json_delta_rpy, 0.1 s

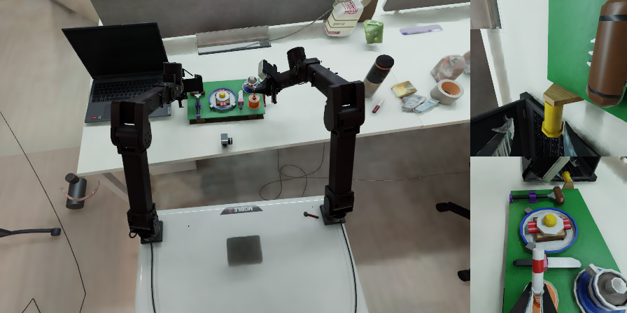R 481 -106 120, 17 84 -51, 98 -19 2, 7. L 591 200 75, 76 -1 -65, -65 1 -76, 45. Camera -198 31 886, 46 -3 -89, -10 -100 -2

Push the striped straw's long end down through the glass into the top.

{"right": {"position": {"x": 0.0, "y": -0.5, "z": -2.1}, "grip": 0.00}, "left": {"grip": 0.50}}
